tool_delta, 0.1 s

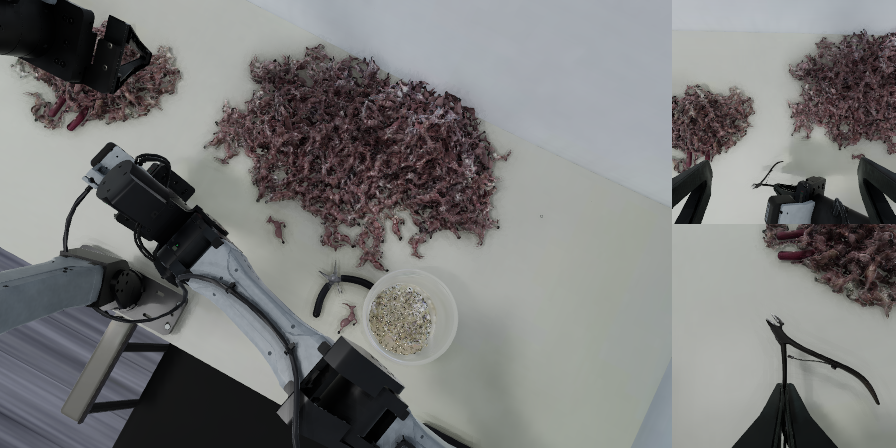R -307 690 164, -60 66 46, 62 1 79, 4. L -248 439 267, 23 88 41, 89 -2 -46, 98. Camera 753, 0 99 15, 100 0 0

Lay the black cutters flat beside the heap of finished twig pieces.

R469504525495492502497 L500500500
